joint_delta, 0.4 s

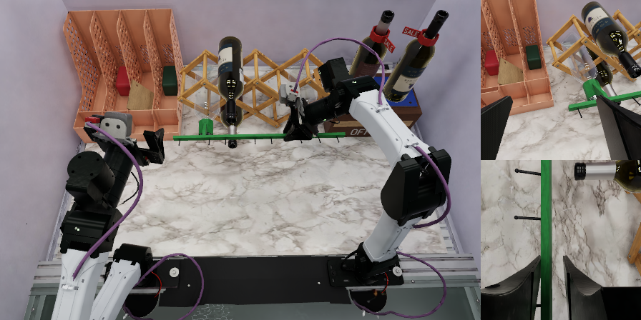R joints 15 101 93 -61 -51 -64, 332 -90 191, -2 81 -59, 100 1 -2, 21. L joints -11 31 49 -18 2 -1, 249 257 339, 98 -19 0, -19 -98 0, 86. Camera -170 42 941, 49 -1 -87, -1 -100 0

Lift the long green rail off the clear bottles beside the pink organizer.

R500491492496487499501
